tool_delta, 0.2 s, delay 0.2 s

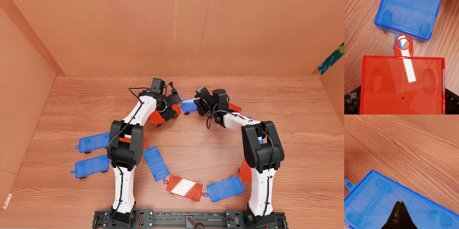R 110 826 528, -57 53 63, 73 -1 68, 0. L -22 825 475, 42 87 25, 49 1 -87, 71. Camera 890, -2 88 48, 100 2 0

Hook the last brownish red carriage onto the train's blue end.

R497500502500500500500 L496491506502500499488
